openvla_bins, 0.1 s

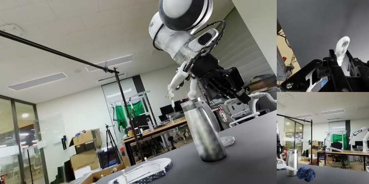R 285 20 379, 67 71 -20, 5 22 97, 21. Camera 207, -32 -92 22

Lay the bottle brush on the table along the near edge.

132 135 123 127 127 123 0
